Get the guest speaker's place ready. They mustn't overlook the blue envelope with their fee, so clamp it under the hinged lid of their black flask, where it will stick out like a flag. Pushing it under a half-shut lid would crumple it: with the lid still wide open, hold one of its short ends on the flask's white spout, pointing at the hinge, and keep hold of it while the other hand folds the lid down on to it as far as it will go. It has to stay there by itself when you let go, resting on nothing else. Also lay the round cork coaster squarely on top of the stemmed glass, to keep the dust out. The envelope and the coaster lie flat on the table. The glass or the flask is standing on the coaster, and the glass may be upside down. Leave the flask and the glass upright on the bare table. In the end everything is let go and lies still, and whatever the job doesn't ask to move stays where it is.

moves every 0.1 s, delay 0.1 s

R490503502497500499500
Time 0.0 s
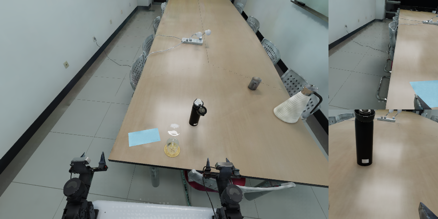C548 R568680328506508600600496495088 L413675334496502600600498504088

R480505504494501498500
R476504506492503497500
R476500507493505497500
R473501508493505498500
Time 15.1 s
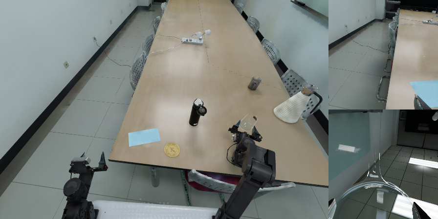C548 R625679382543495590410498543076 L413675334496502600600498504088

R500499499500500500510
R501474500508500495500
R501473501508500495500
R501481501506500496500
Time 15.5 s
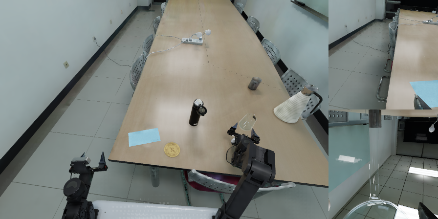C548 R625684382543501590410496543087 L413675334496502600600498504088

R500490500503500498500
R500495500
R500498500
hold
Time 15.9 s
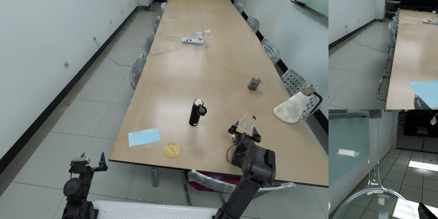C548 R625681382543497590410497543087 L413675334496502600600498504088

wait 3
R493499486
R487499473
R487498472
R486498472
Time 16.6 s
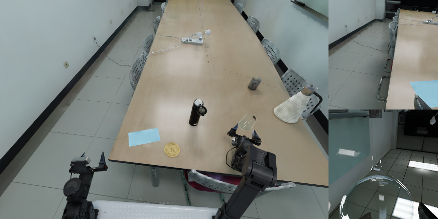C548 R622680376543497590410497543087 L413675334496502600600498504088

R485498469
R487498473
R493499486508499518500
R497501495517497536500
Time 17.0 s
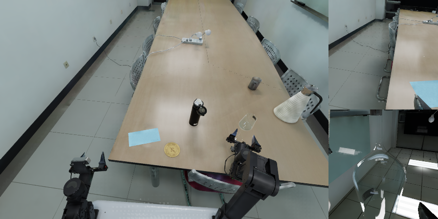C548 R617679366543496590410494542087 L413675334496502600600498504088

R499503499522496548500
R500503499523496551500
R500503500524496552500
R500504500524496553500
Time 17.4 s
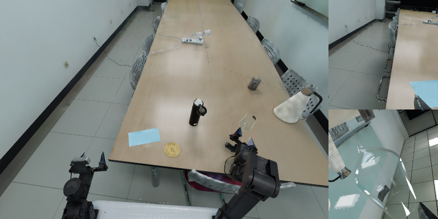C548 R617678366543494590427439531087 L413675334496502600600498504088

R499504500524496553500
R499504500524496553500
R499504500524495553500
R500504500524495553500
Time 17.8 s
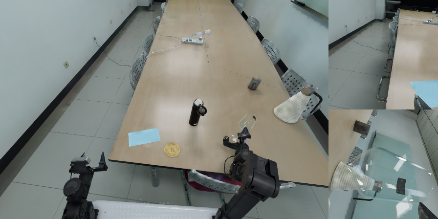C548 R617678366543493590477403503087 L413675334496502600600498504088

R500504500524495553500
R499503500524495553500
R499503500524495553500
R499504500523495553500
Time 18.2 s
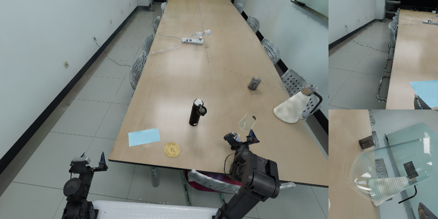C548 R617677365544492589538412473087 L413675334496502600600498504088

R485507499512500540500
R470510497500503527500
R469512497494504516500
R471516495490506514495
